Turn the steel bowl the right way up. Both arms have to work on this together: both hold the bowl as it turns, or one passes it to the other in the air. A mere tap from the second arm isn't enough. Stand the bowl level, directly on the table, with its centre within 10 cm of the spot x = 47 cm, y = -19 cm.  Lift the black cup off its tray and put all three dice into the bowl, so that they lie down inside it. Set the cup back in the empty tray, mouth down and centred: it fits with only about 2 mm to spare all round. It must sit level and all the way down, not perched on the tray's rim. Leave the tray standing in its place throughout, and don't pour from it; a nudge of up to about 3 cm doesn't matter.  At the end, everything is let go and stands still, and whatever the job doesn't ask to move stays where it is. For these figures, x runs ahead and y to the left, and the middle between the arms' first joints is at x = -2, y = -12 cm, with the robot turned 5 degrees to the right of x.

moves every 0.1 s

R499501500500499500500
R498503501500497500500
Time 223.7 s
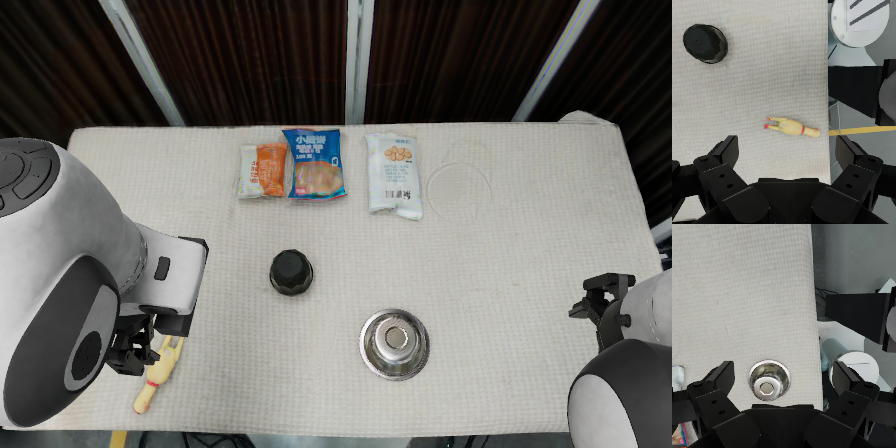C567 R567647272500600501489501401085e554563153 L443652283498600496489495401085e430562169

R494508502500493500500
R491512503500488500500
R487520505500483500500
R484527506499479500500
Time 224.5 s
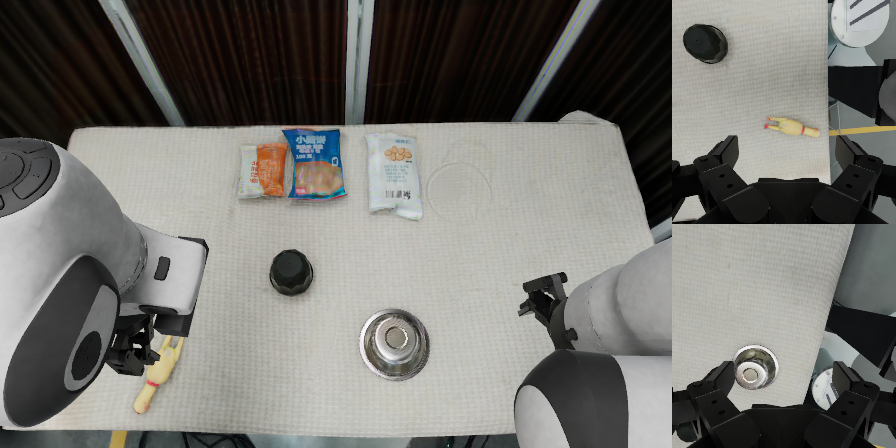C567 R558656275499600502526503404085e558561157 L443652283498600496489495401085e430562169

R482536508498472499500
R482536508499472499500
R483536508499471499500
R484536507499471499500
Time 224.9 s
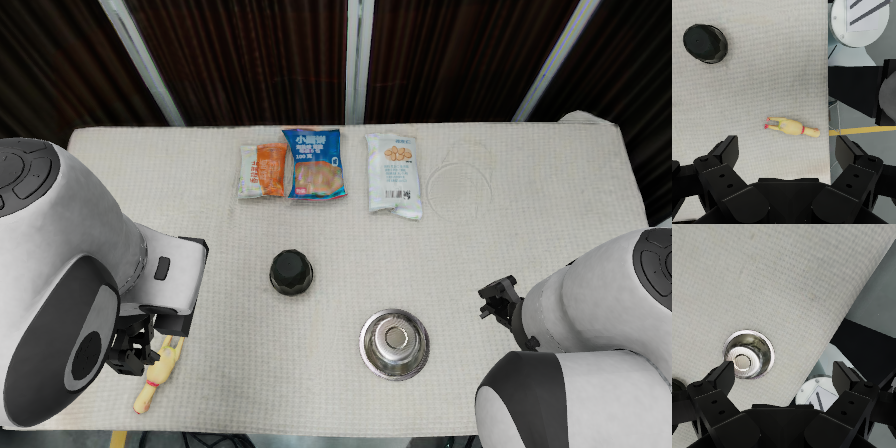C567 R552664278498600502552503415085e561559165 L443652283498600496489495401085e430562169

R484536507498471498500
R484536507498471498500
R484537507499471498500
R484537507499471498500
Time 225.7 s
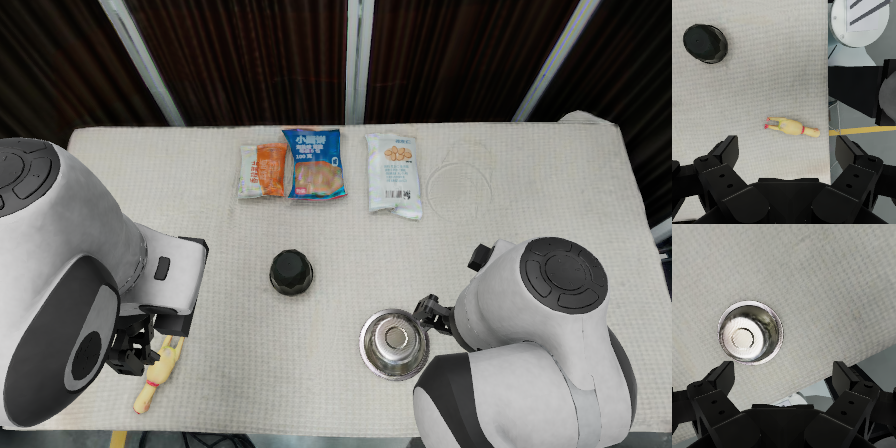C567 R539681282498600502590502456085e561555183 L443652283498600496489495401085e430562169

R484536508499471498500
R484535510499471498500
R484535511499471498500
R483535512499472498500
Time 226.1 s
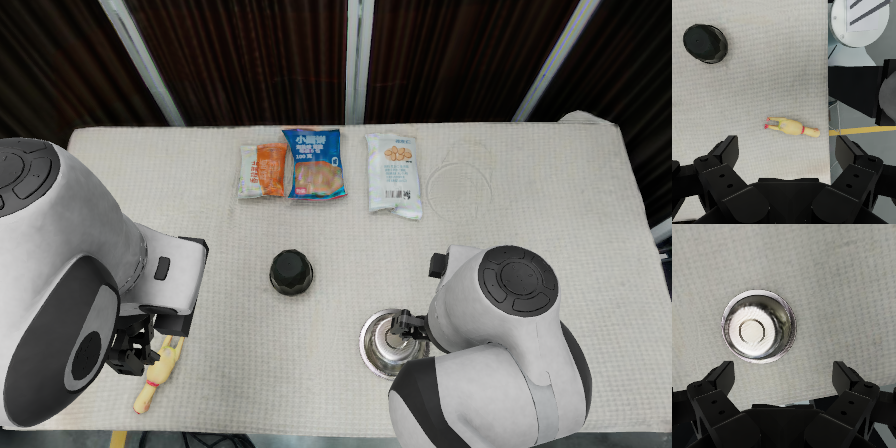C567 R534690283498600502599502483085e558555193 L443652283498600496489495401085e430562169

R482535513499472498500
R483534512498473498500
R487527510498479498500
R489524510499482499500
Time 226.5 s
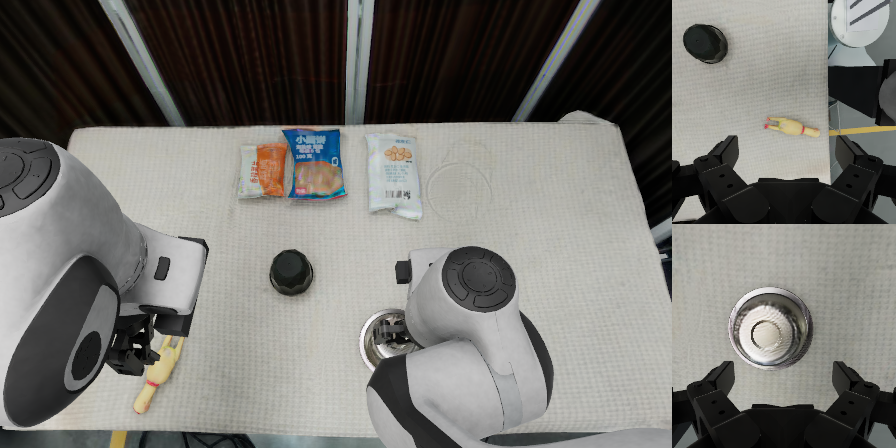C567 R529697286499600501600501507085e555556203 L443652283498600496489495401085e430562169

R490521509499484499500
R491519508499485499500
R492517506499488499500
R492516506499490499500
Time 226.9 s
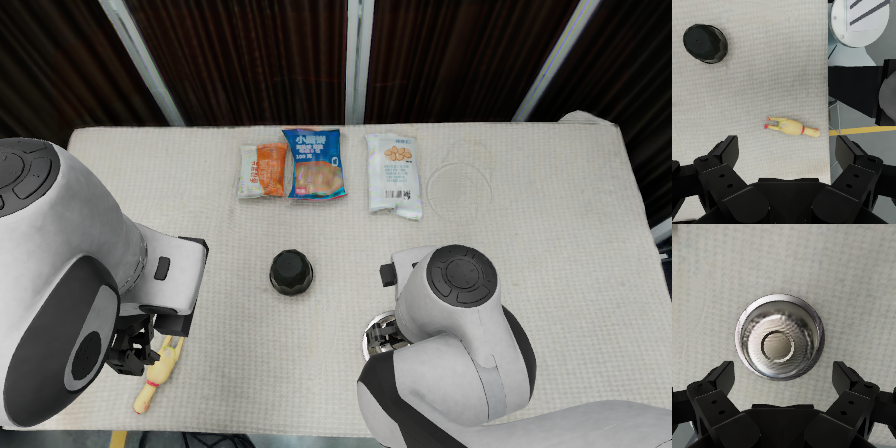C567 R527701287500600500598500520085e552557208 L443652283498600496489495401085e430562169

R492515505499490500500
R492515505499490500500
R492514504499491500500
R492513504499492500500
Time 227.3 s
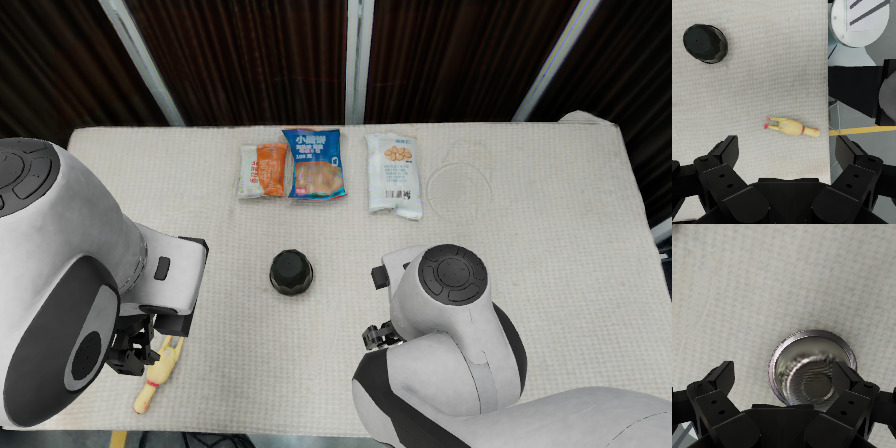C567 R525703288500600500596500528085e551558211 L443652283498600496489495401085e430562169

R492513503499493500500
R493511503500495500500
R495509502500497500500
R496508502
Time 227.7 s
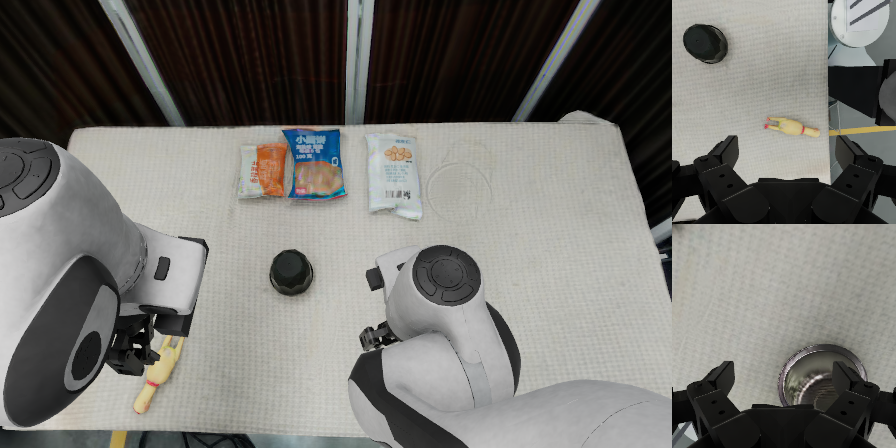C567 R524704288500600501595500532085e550559213 L443652283498600496489495401085e430562169

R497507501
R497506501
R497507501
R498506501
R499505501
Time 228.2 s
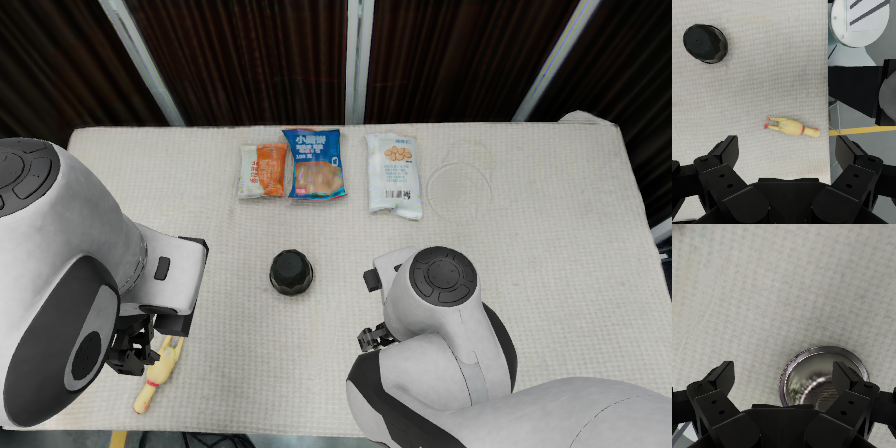C567 R524706288500600500594500533085e550559214 L443652283498600496489495401085e430562169

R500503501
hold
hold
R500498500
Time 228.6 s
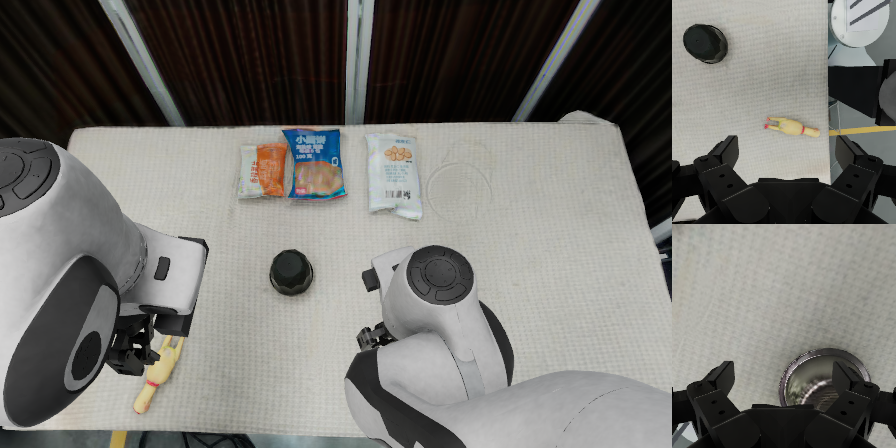C567 R524707289500600500594500533085e549560215 L443652283498600496489495401085e430562169

R501498500
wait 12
R502499498
R504499497
R510499493500502500500
R516500490500504500500
R525501484500506500500
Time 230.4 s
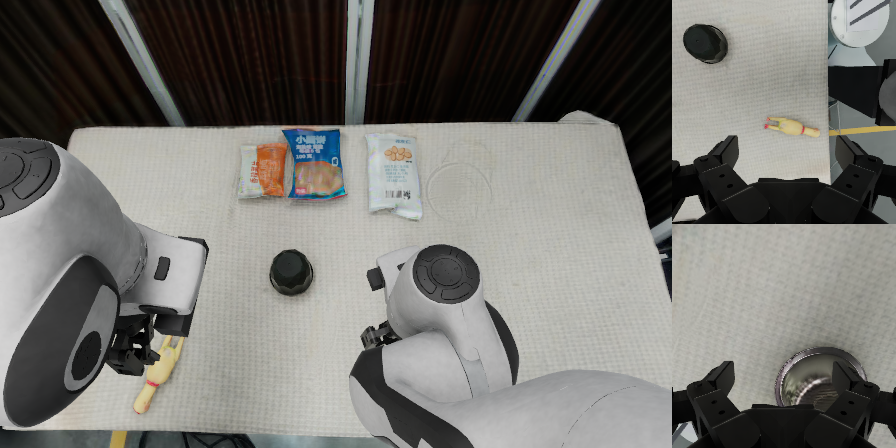C567 R526707289500600500595500532085e550559215 L443652283498600496489495401085e430562169

R531501480500508500500
R526500482500506500500
R525500482501506500500
R522499484501506501500
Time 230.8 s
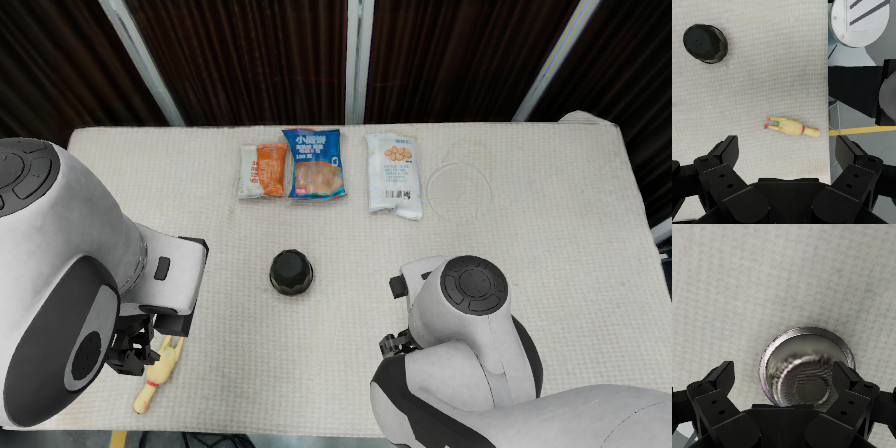C567 R533707285500600499597500526085e552559212 L443652283498600496489495401085e430562169

R521500485501506501500
R518500486501505500500
R516500488501504500500
R513499489501503500500
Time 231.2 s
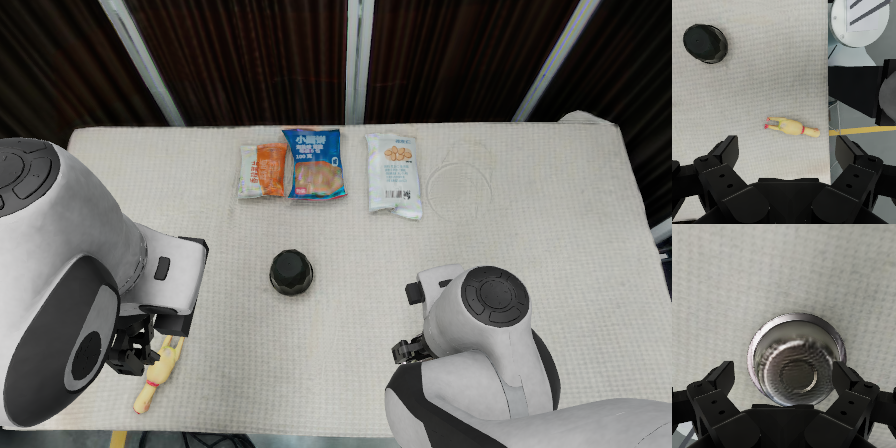C567 R538708282500600499598500522085e554558211 L443652283498600496489495401085e430562169

R513499490501503500500
R513499491502503500500
R511499492
R511499492
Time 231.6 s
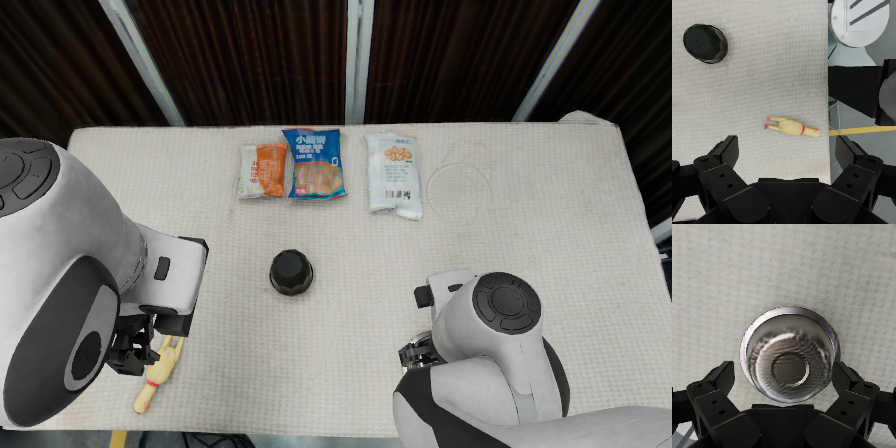C567 R540708281500600499598500519085e554558210 L443652283498600496489495401085e430562169

R510499491501502500500
R508499493
R507499494
R505499495
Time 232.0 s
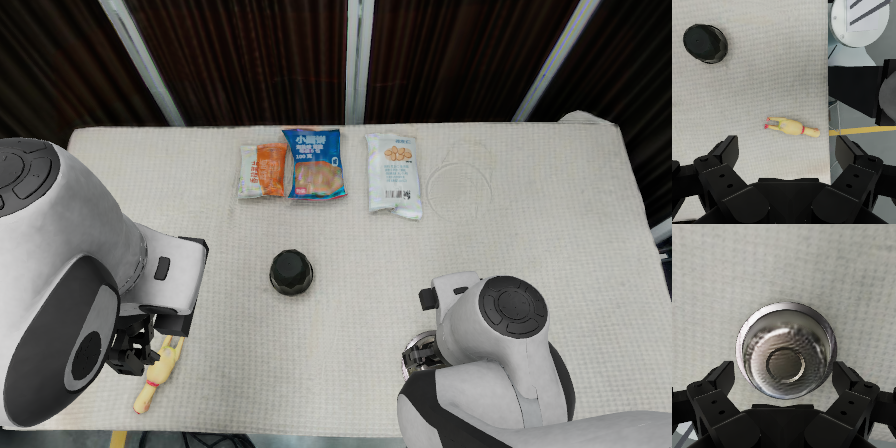C567 R541708280500600499598500518085e555557209 L443652283498600496489495401085e430562169

R504499495
R504499496
R504499496
R503499496
R502498497
